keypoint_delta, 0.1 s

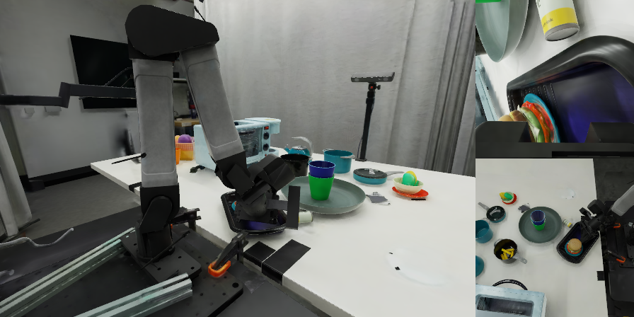R 9 303 576, 18 63 76, -18 78 -60, 17. Camera 327, -1 26 97, 100 3 0

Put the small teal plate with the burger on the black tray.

R500500501505495503506502497
